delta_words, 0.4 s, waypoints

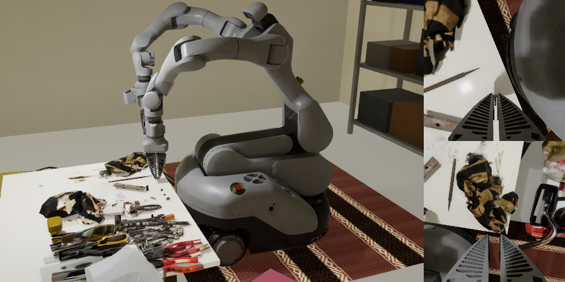R -297 701 2037, 0 100 0, -49 0 87, 21. L -228 812 1801, 1 100 0, 100 -1 -5, 7. Base. Camera 844, 0 34 94, 100 0 0

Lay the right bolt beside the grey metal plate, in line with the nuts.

R left 1 cw 1 open 1 L down 8 tipaway 0 close 7 B500500500
